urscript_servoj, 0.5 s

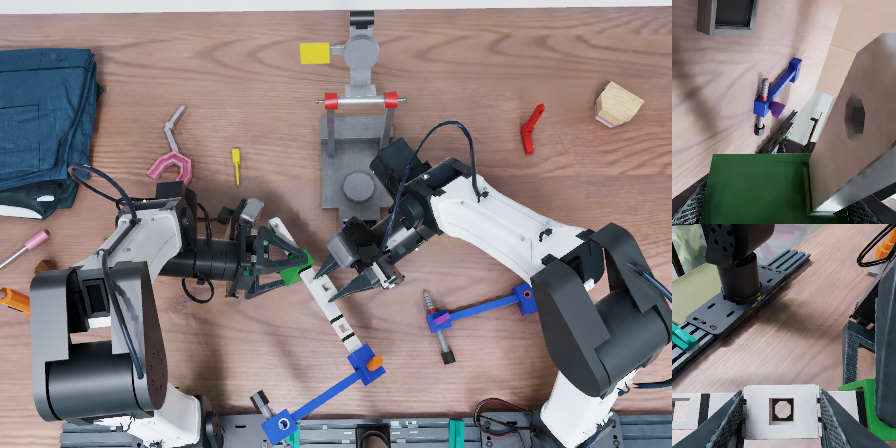R joints 33 110 70 -49 -71 -90, 200 66 136, -50 80 -33, 84 53 1, 34. L joints 4 100 47 -54 68 4, 236 115 103, -1 -93 -36, 24 -35 91, 54. Camera 22 55 891, 33 0 -94, -1 -100 0
servoj([0.5703, 1.9191, 1.2141, -0.8499, -1.2353, -1.5664]) # right
rq_move(160) # right
servoj([0.0697, 1.7369, 0.8198, -0.9411, 1.1941, 0.0617]) # left
rq_move(104) # left

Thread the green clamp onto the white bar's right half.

servoj([0.5675, 1.9152, 1.2096, -0.8420, -1.2478, -1.5534]) # right
rq_move(255) # right
servoj([0.0496, 1.6370, 0.7565, -0.8136, 1.1986, -0.0420]) # left
rq_move(133) # left
